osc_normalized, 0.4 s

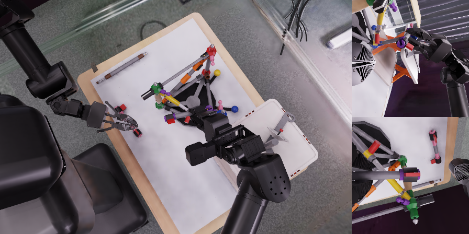R 443 -23 230, -10 74 -66, 23 67 71, 14. L 265 52 192, 70 -70 -14, -71 -68 -15, 0. Camera 270 -193 1102, 13 21 -97, 85 -53 0

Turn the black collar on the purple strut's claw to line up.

[0.015, 0.061, 0.001, -0.002, 0.005, -0.327, 1.00, 0.000, 0.000, 0.000, 0.000, 0.000, 0.000, 1.00]
